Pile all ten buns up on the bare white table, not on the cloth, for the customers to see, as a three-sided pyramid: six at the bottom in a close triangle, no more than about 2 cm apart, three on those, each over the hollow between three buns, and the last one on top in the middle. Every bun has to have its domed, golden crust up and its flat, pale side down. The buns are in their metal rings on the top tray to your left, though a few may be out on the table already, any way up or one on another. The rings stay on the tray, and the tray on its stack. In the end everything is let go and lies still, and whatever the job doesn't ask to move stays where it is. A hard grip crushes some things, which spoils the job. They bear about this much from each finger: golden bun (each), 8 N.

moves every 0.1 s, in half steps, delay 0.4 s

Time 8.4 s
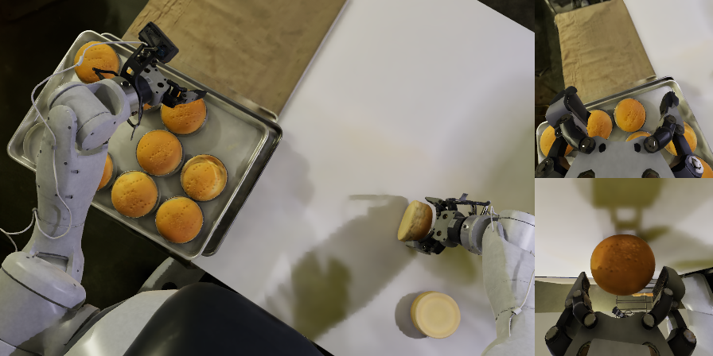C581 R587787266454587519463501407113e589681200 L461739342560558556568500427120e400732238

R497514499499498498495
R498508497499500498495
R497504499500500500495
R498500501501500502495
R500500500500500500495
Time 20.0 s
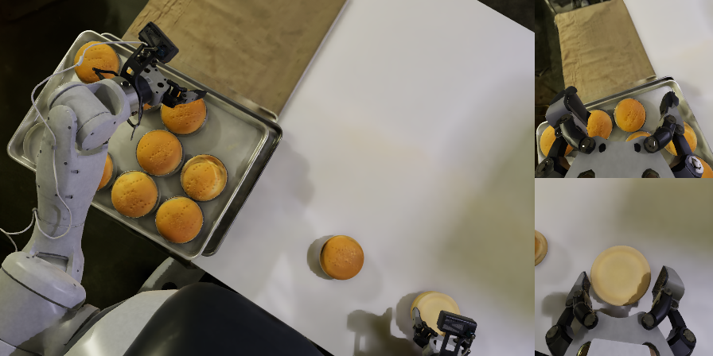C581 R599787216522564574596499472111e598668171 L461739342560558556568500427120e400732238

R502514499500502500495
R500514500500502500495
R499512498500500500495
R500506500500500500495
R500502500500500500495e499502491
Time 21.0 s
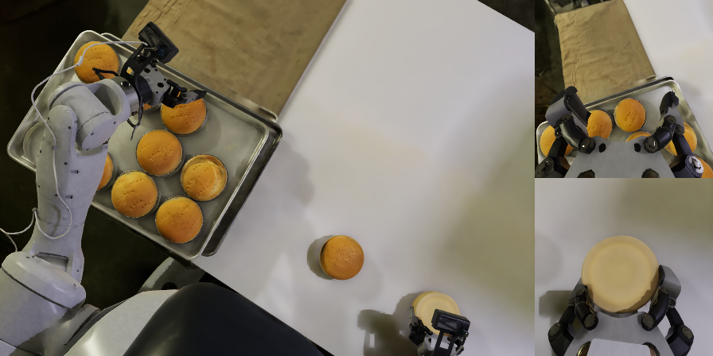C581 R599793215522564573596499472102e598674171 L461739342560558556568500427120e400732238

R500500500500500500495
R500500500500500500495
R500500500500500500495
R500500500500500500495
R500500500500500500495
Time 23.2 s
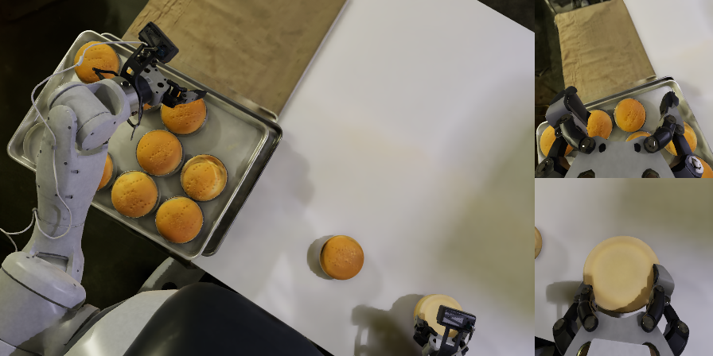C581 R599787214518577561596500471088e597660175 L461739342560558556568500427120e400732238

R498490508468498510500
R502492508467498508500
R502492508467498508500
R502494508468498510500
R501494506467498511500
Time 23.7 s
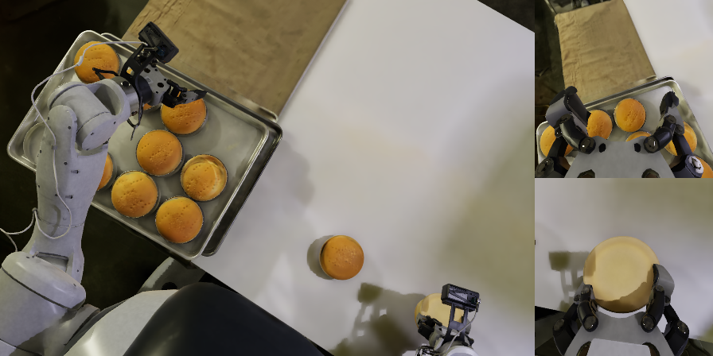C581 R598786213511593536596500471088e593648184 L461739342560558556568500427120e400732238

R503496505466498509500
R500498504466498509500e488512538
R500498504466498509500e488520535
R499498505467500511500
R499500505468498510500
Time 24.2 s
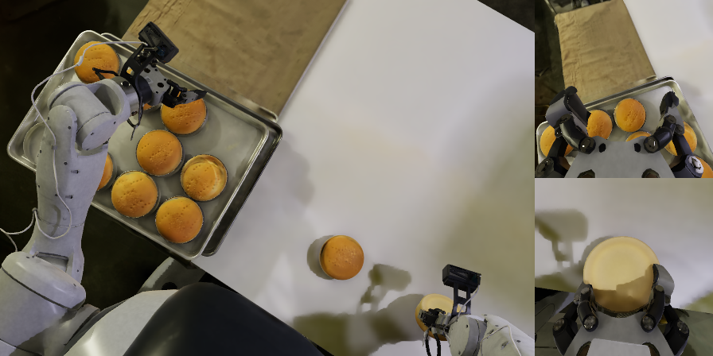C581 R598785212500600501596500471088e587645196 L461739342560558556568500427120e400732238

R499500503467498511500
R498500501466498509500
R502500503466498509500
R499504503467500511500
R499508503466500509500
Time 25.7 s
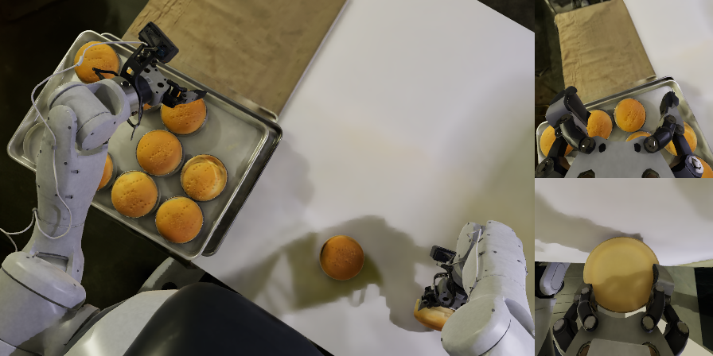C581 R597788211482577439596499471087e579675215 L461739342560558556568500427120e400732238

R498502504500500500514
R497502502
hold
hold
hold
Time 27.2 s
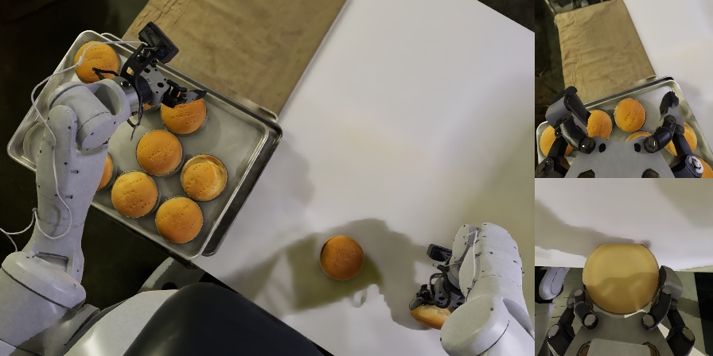C581 R597791212485584448596500472107e580672214 L461739342560558556568500427120e400732238

R500494500536502490500e530452440
R499494498534500491500e533462434
R499496503535502493500
R498496504535502493500
R500498500534502491500
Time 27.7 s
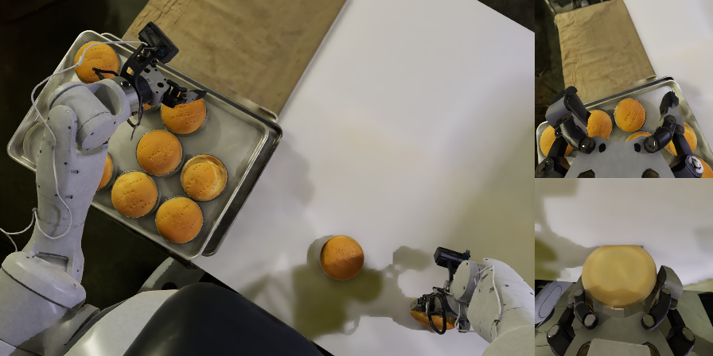C581 R598790213494596474596499472107e585656206 L461739342560558556568500427120e400732238

R499498498534500491500
R499498498536500490500
R499498498534502491500
R496498498534502491500
R499498498533502489500e519522435
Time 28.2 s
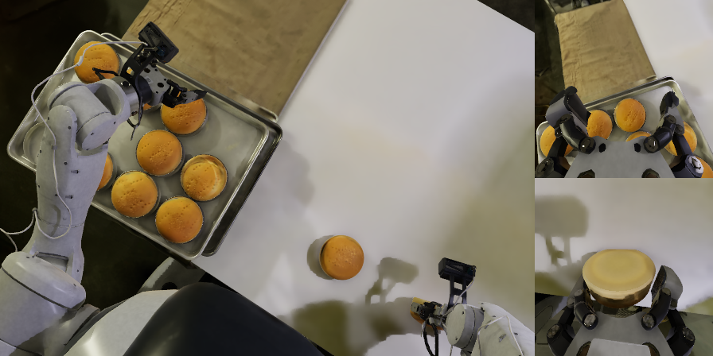C581 R598790215503599510596500473107e592651190 L461739342560558556568500427120e400732238

R498500497534502491500e518530433
R500500500537502492500
R499502494534502491500
R498504492532502490500
R499504494532502490500
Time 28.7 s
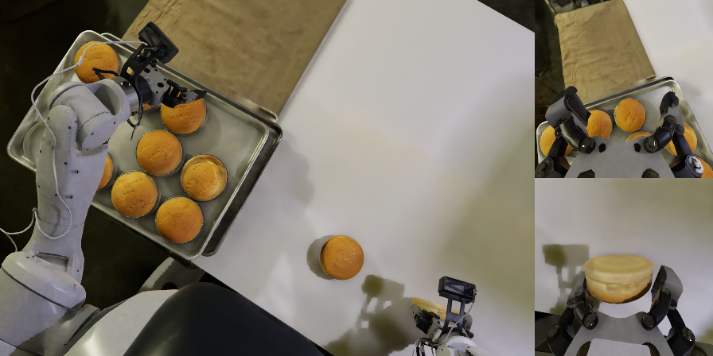C581 R598789216513590542596499472107e596654177 L461739342560558556568500427120e400732238

R501504497534500491500
R501504495534500491500
R502504492533502489500
R501506495533502489500
R500506493533500492500
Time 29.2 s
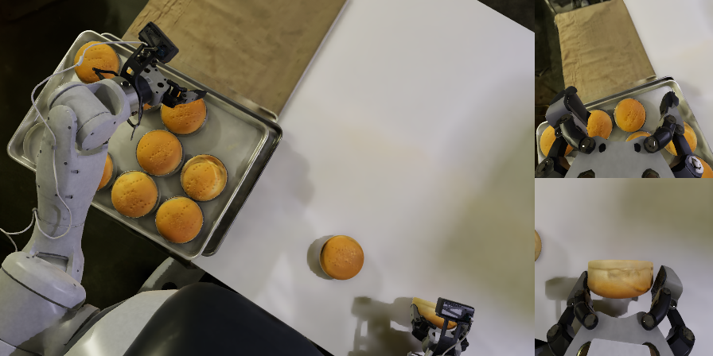C581 R598788217520570569596499473107e598666165 L461739342560558556568500427120e400732238

R499508491533500492500e488570488
R499508491533500489500e484574493
R498508492518500494500
R496510493
hold
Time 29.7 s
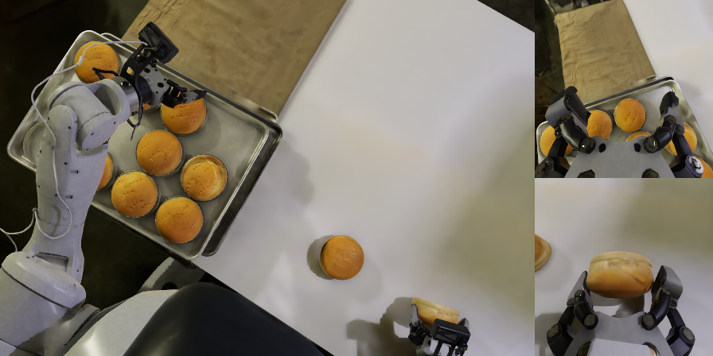C581 R599787218526541587596500472107e597680159 L461739342560558556568500427120e400732238

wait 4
R502500499500500500495
R502500499500500500495
R502500499500502500495
R500500500500502500495
R499500498500500500495
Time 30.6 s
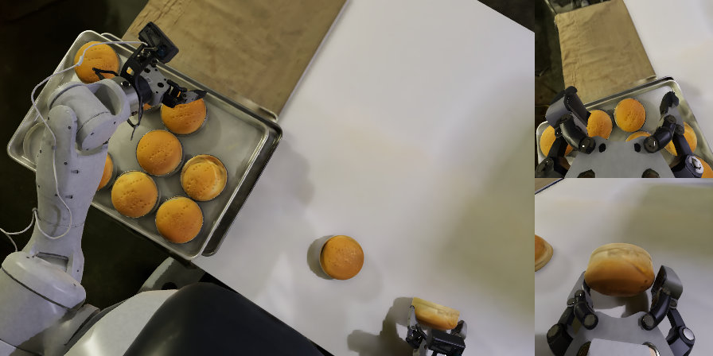C581 R599788217526534590596500472107e595688158 L461739342560558556568500427120e400732238

R499500498500500500495
R500500500500500500495
R500500500500500500495
R500500500500500500495
R500500500500500500495
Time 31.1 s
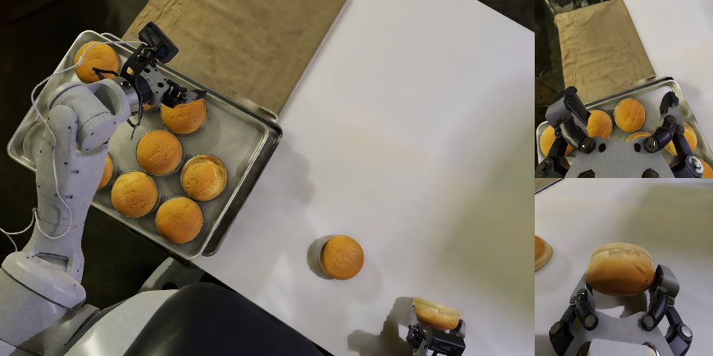C581 R599788217527534590596500472099e595688158 L461739342560558556568500427120e400732238

R500500500500500500495
R500500500500500500495
R500500500500500500495
R500500500500500500495
R500500500500500500495
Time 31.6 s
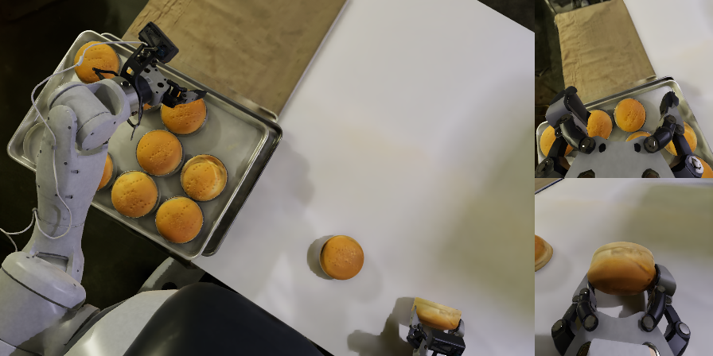C581 R599788217527534590596500472092e595688158 L461739342560558556568500427120e400732238

R500500500500500500509
hold
hold
hold
R498486501500500500507
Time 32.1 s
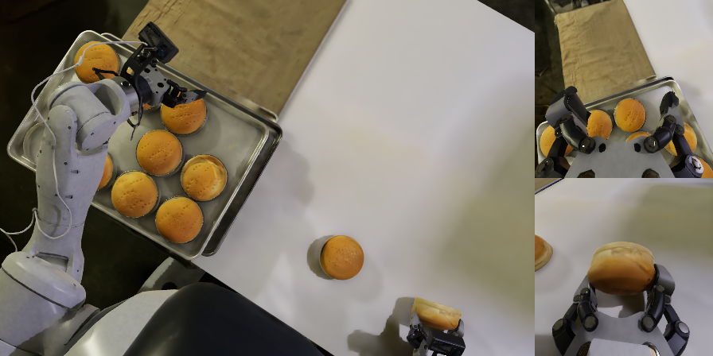C581 R599788217527534590596500472089e595687158 L461739342560558556568500427120e400732238

R498472501
R484460516489498502500
R471454529479498503500
R459456545474498504500e493436434
R452466552471496506500e491452450
R449470556471498506500
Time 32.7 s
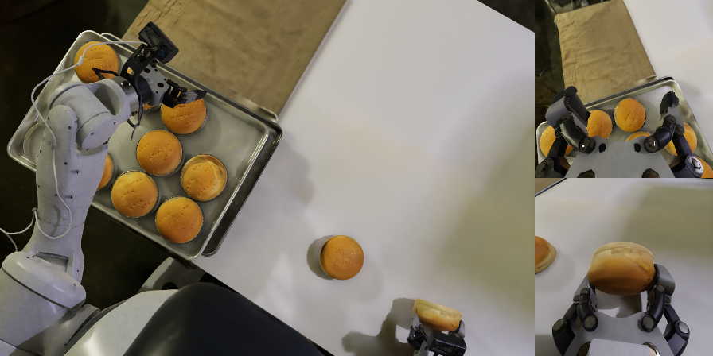C581 R597785217526537589596499472089e595684155 L461739342560558556568500427120e400732238

R448472557470496504500
R443476557469492507500
R442478555469492507500
R442478555468492505500e510474571
R439478553468492505500e505478579
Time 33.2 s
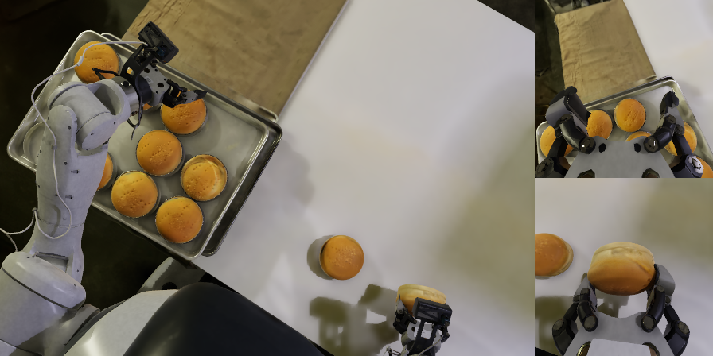C581 R585780226522565573597495475089e596670150 L461739342560558556568500427120e400732238

R440480552468492505500
R439482553466492506500
R440482552466492506500
R443484553468492505500
R446488553467492503500
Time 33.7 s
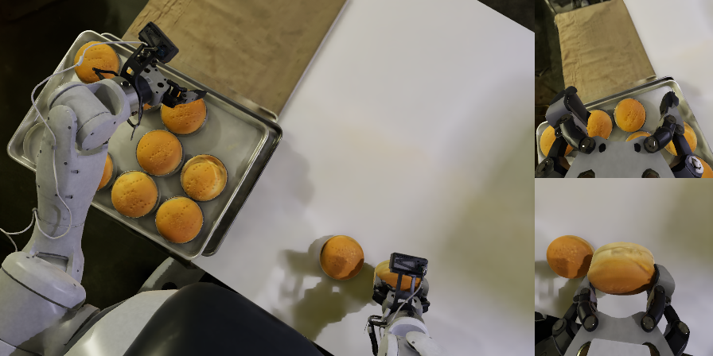C581 R571776237514586549598494481089e597663169 L461739342560558556568500427120e400732238

R444492554467492503500
R441498554468492505500
R443504553466492506500
R445508552465494504500
R446510551465494504500
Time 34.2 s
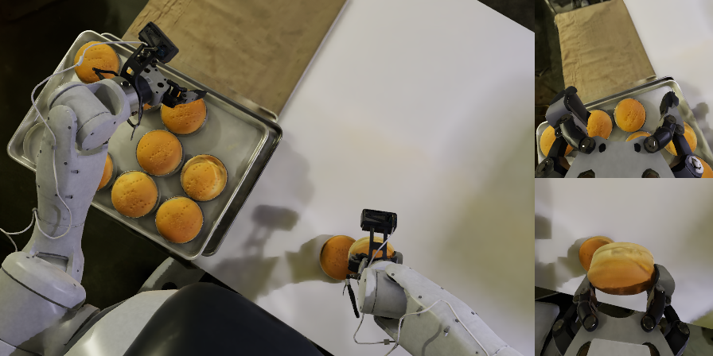C581 R558774247508597521599495487089e592658193 L461739342560558556568500427120e400732238

R444516550466494506500e428542583
R445518549468496505500e421556575
R448532542470496504500
R453542538474496504500
R473530521485498502500
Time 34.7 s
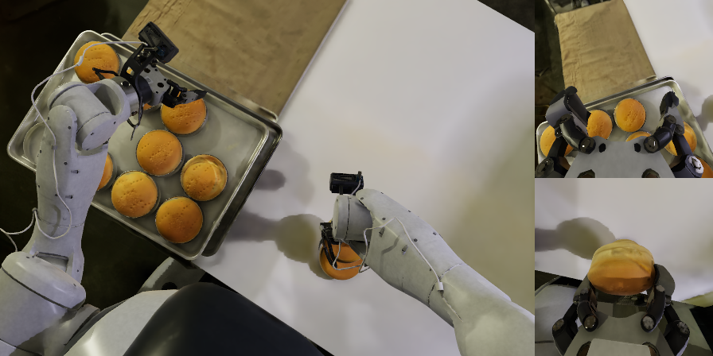C581 R543776259502599486600497495089e574661219 L461739342560558556568500427120e400732238

R487534510494500501500
R496540505
R493542500496498500500
R494528501
R497522502
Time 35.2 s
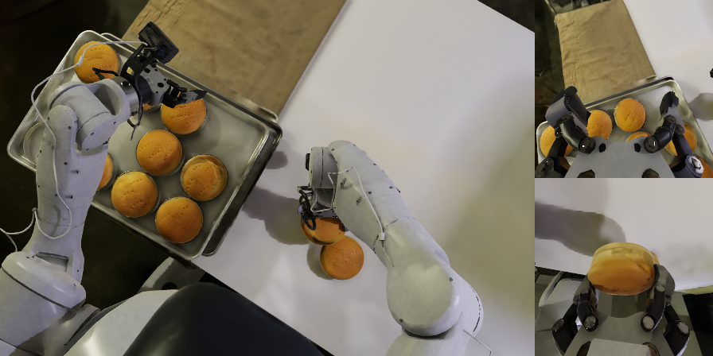C581 R534783267499595468600500497089e558674231 L461739342560558556568500427120e400732238

R500522500
R499520498
R497518499
R498516501
R500516500
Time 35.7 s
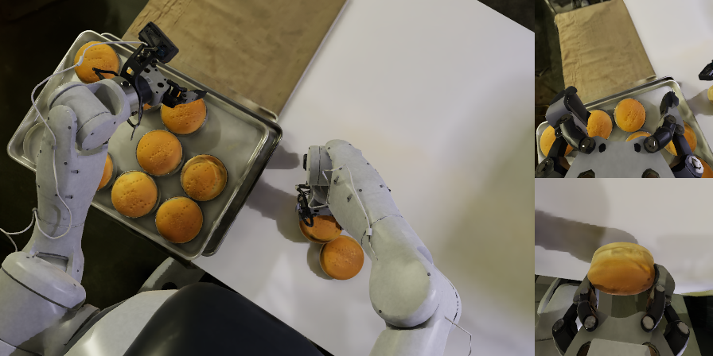C581 R533790267499594466600500498089e555680232 L461739342560558556568500427120e400732238

R500514500
R497512499
R498506501500500500515
R498502501500500500515
R498500501500500500510
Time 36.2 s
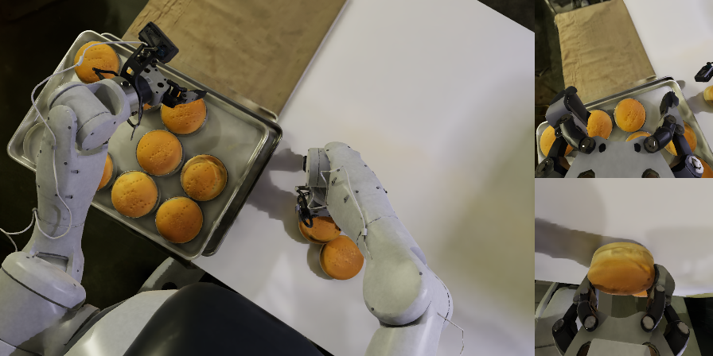C581 R533794266499594466600500497089e553684232 L461739342560558556568500427120e400732238

hold
hold
hold
hold
hold
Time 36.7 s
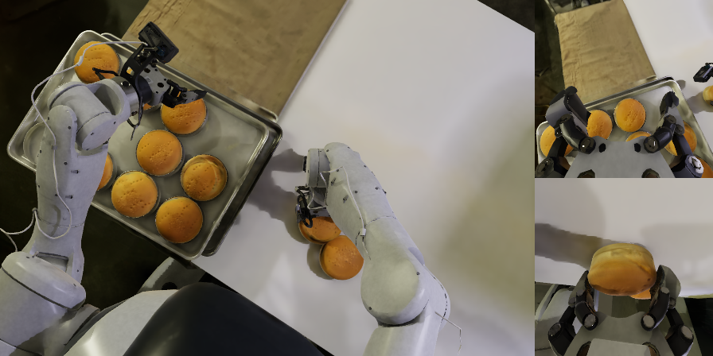C581 R533795267499594466600500497103e553683232 L461739342560558556568500427120e399731238

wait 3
R502472499 L502512473494506513500
R504444500502500499500 L506526448487514524500
R524434504511502498517 L509528437484518528480
R539440507515502498517 L507528438485518530480e452476524
R554450505520504498510 L509528437485518530488e443470534
R560460506524506497500 L505532434485518533500
R565464503526506496500 L508530435485518530500
R565466503526504496500e570470442 L511526437486518527500e461464551
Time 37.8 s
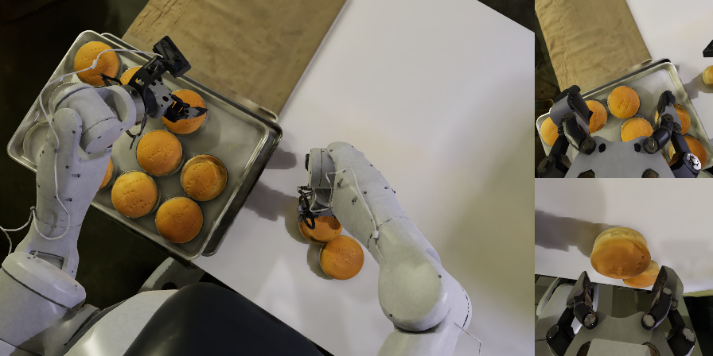C581 R537785267500596471600499497118e561674229 L462745331553573543560504420102e395729241

R565468503526504496500e567476437 L510526438484518528500e434432581
R563470504527506498500 L502528438485520533500
R563468504526506496500 L502528441487520533500
R565468503526506496500 L504528440486518532500e483408604
R566470500526506496500 L502528441486518532500e502408604
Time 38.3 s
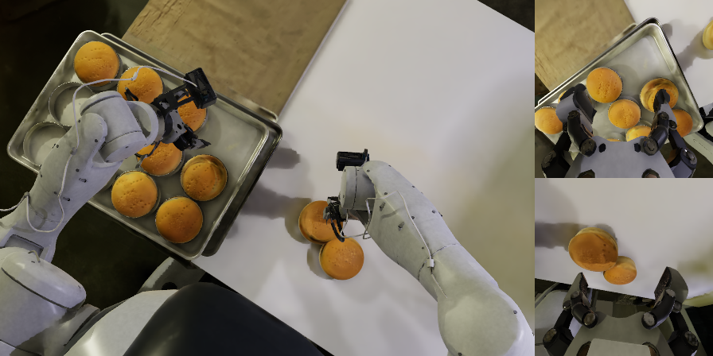C581 R553776268503600494600497492119e576664218 L464753314536590523546504411101e385719253

R566472500526506496500 L500528446489520532500
R566470500526506496500 L501522455490516527500
R564470501524506497500 L502516464490512522500e539448565
R565470503526506496500e532506425 L501510478495510515500
R565470503526506496500e528512423 L502506492499508510500
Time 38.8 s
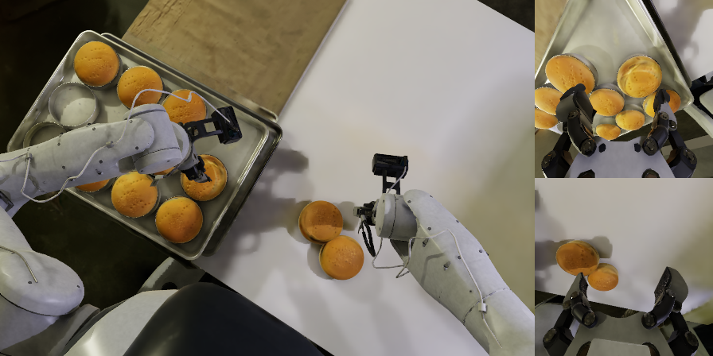C581 R569769270507598517599495487119e588659202 L465760297512599506530502405101e381701275

R561472501527508498500 L502504492499502505500e514480520
R561472501527506498500
R564472501527506498500 L499498505
R566470500526506496500
R564470501524506497500 Le501472513
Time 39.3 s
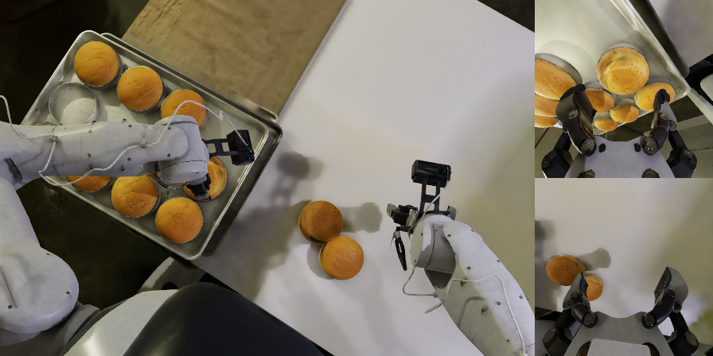C581 R585762271512591539598495481119e595659185 L465763290500600499523499403101e387692286

R564470501524506497500 Le503466517
R568472501526506496500 L497498507
R567472499526508496500e502524445
R541484499515506498500e500520465
R532488499513504499500 Le504470514
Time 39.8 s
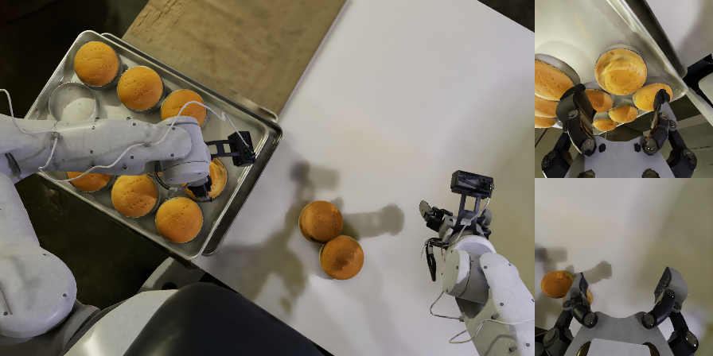C581 R601754273516579559597498477119e598662170 L465763291500600500523500403101e388689288

R534484503516502500500 Le505466516
R543484498515504498500 L499498505
R528490497511504498500
R521492499507502500500
R519492500507502500500 Le504474511
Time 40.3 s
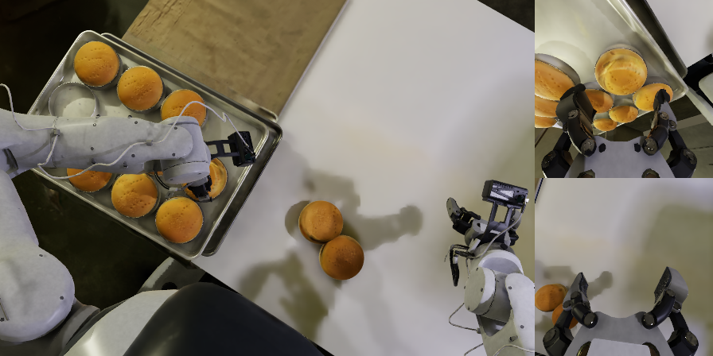C581 R612749273520568570596500473119e598665162 L465763291500600500523500403101e389685290

R521492499508504498500 Le504470511
R515494498506502499500 L496500505
R515494498504502500500
R511496498
R509496499504500500500
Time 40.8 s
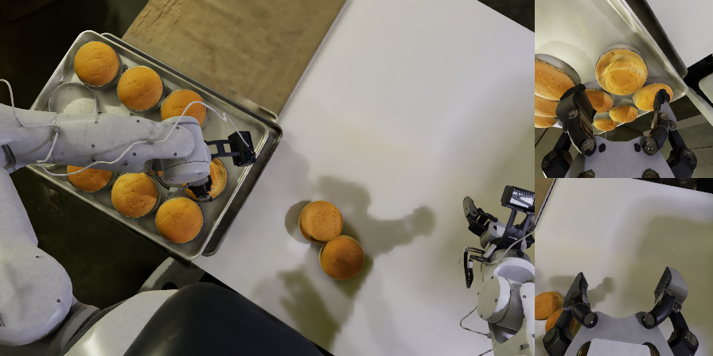C581 R618746274523562575596500471119e598666159 L465763291500600500523500403101e389682291

R512496500507500500500 Le505476509
R515496498 Le506474510
R508498498 L499498503
hold
hold
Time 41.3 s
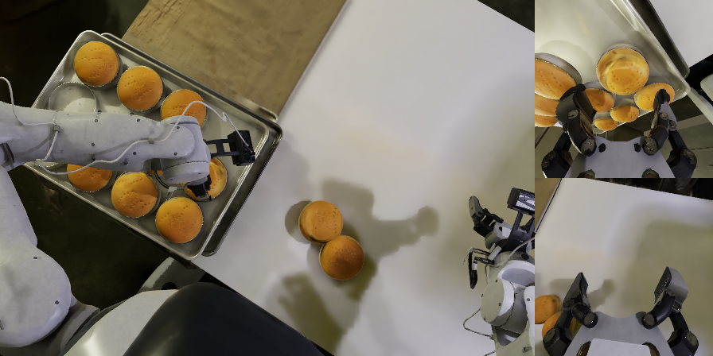C581 R621745274523559578596501471119e598667158 L465763290500600499524499403101e390680292

hold
hold
hold
hold
hold
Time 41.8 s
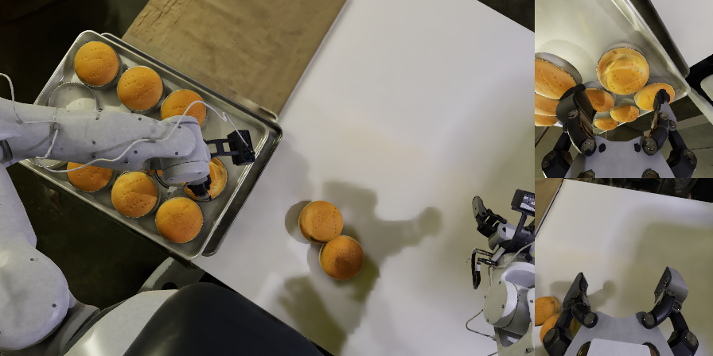C581 R622745274523558578596501470119e598667157 L465763291500600500524500403101e390678293

hold
L500518500
L500530500
L496530498
L496524498
L497524499
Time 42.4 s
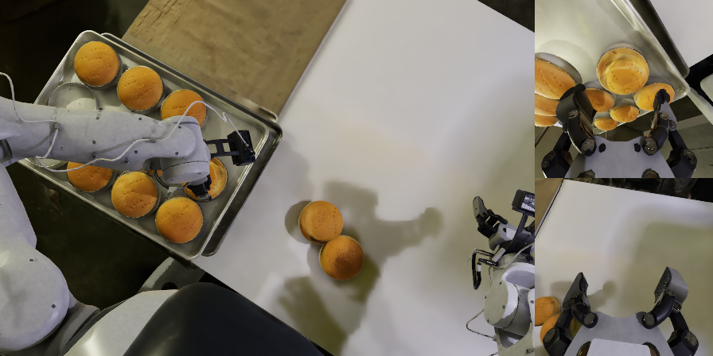C581 R622745274523558578595501470119e598667157 L466764291501600500524500403101e390678293

L497522499
L498518497e508494505
L498516497e508492505
L498510504
L498510504
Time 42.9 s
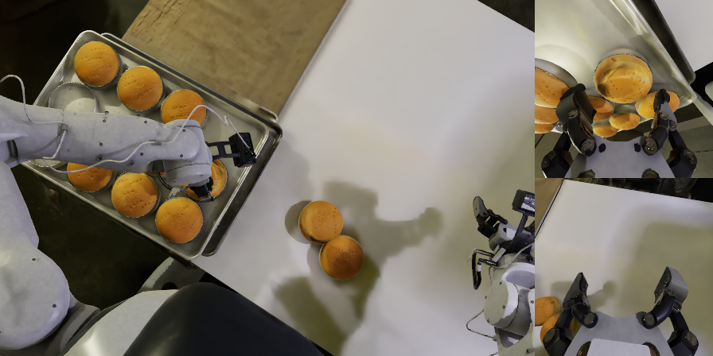C581 R622745274523558578595501470119e598667157 L465770291500600500524500403101e392680293

L499512503
L499512498
L498508497498502501495
L497506499500500500495
L497504499500500500495
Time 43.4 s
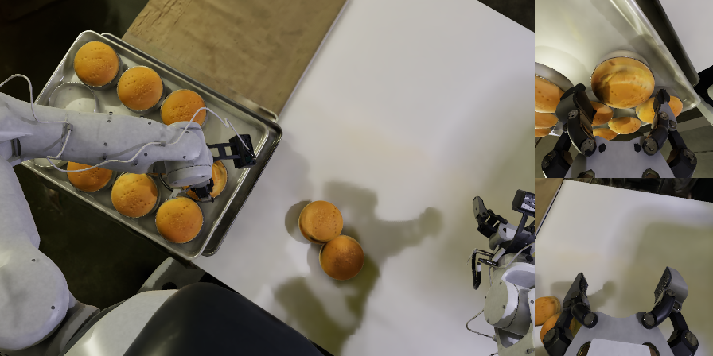C581 R622745274523558578595501470119e598667157 L465773291500600500524500403101e393679294

L497502499498500501495
L497502499498500501495
L496502500500500500495
L497502499500500500495
L497500499500500500495
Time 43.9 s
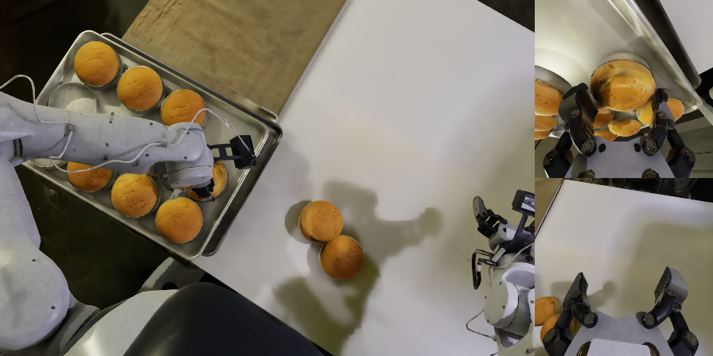C581 R622745274523558578595501470119e598667157 L466774291500600500523500403094e393680294

L500500500500500500495
L500500500500500500495
L500500500500500500495
L500500500500500500495
L500500500500500500495
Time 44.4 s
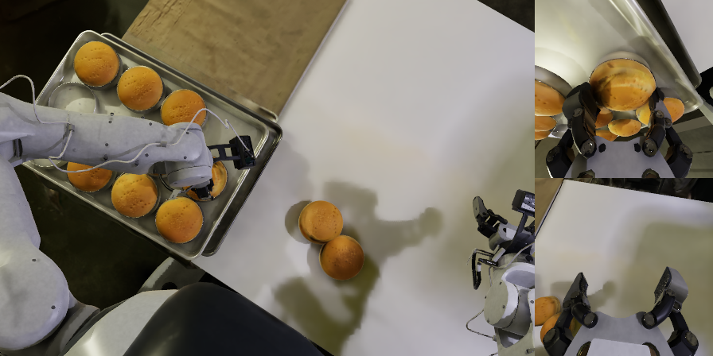C581 R622745274523558578595501470119e598667157 L465774291500600500523500403086e393680294

L500500500500500500509
hold
hold
hold
hold
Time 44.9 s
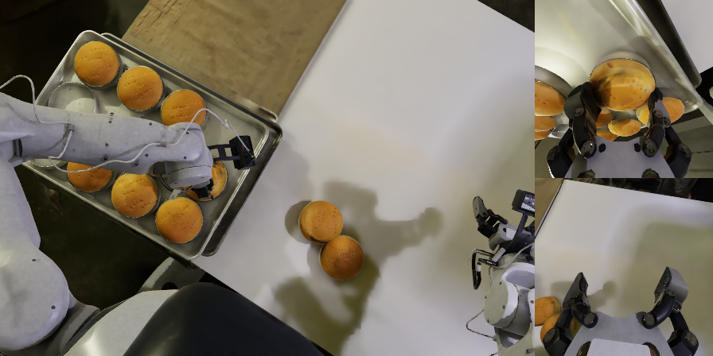C581 R622745274523558578595501470119e598667157 L465774291500600500523500403083e393680294

L500486500500500500507
L500472500
L511452498
L519438493502498499500
L536452478502496499500
L549474466502494499500
L557490454499496498500
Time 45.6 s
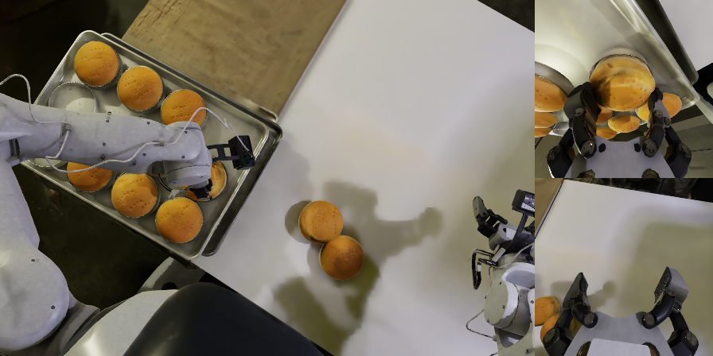C581 R622745274523558578595501470119e598667157 L465770290500600499523499403083e393679294

L558496456501496497500e563500520
L558498456502494499500e570498519
L555498460503494501500
L556498457500494500500
L555500455500496500500
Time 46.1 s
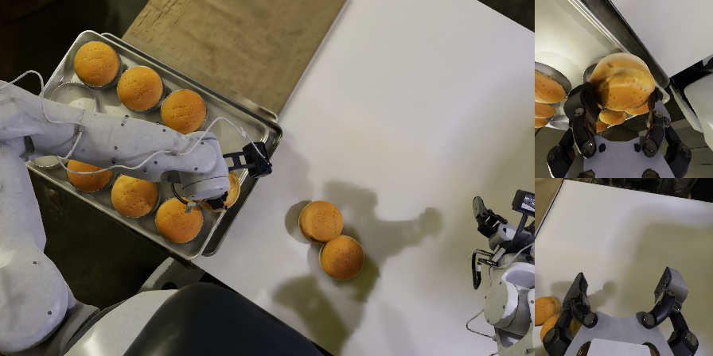C581 R622745274523558578595501470119e598667157 L476763281500600499529499404083e402679297

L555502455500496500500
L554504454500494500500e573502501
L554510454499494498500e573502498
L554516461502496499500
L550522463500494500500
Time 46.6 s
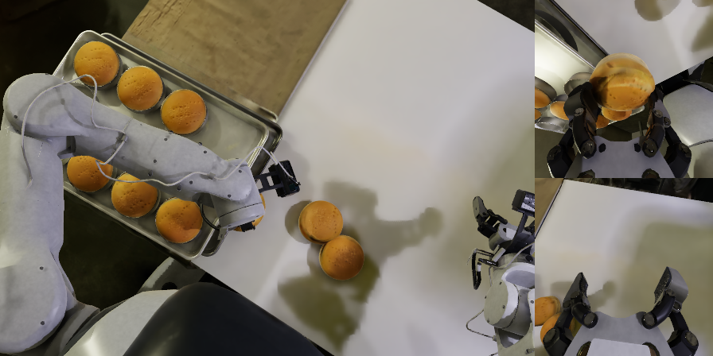C581 R622745274523558578595501470119e598667157 L490763271500600500535500406083e420682299

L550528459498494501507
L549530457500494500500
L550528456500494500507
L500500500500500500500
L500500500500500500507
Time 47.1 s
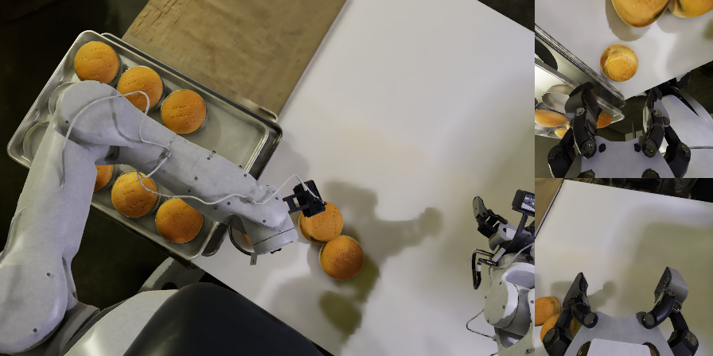C581 R622745274523558578595501470119e598667157 L502767261500600500540500408081e434685298

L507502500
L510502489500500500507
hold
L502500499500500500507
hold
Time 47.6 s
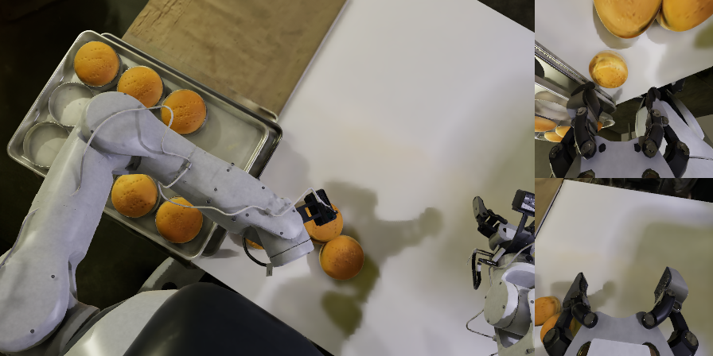C581 R622745274523558578595501470119e598667157 L508770256500600500543500410076e441689295

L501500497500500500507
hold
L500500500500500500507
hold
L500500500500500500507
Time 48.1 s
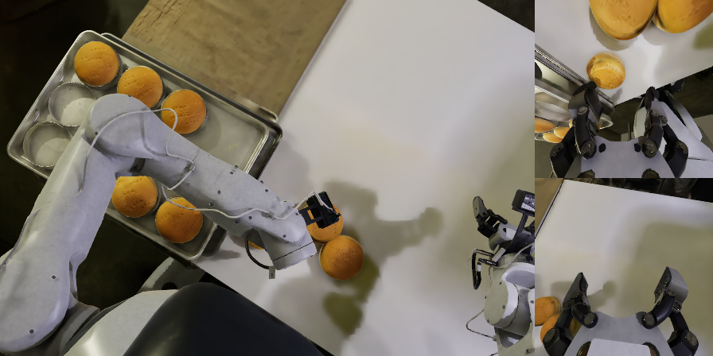C581 R622745274523558578595501470119e598667157 L508770256500600500543500410072e442689295

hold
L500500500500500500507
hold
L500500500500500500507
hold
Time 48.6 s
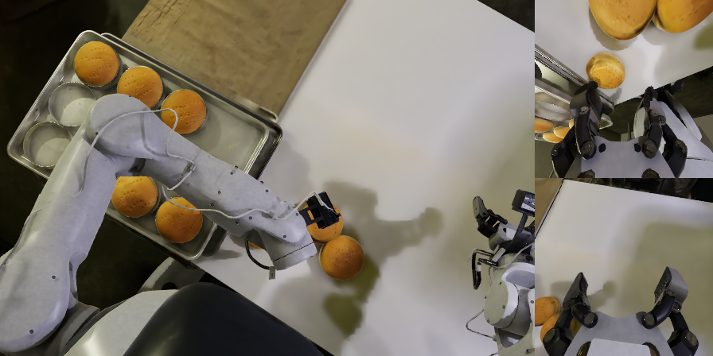C581 R622745274523558578595501470119e598667157 L508770256500600500543500410068e442689295

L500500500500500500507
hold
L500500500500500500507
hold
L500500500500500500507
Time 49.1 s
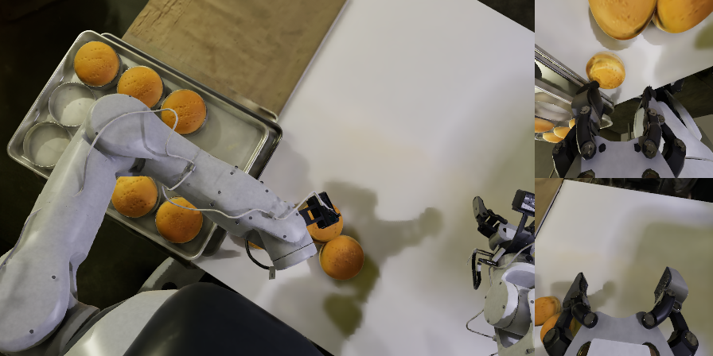C581 R622745274523558578595501470119e598667157 L508770256500600500543500410064e442689295

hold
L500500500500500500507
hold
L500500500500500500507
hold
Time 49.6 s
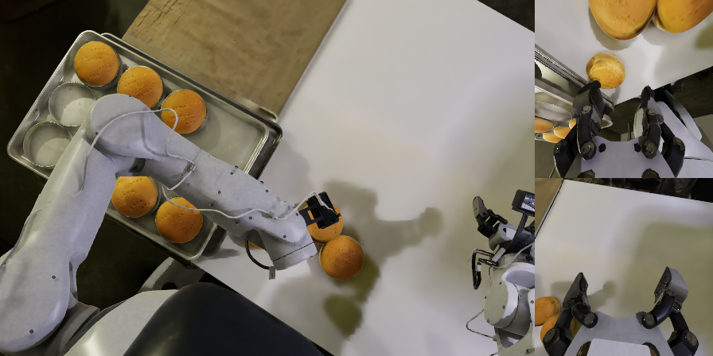C581 R622745274523558578595501470119e598667157 L508770256500600500543500410060e442689295

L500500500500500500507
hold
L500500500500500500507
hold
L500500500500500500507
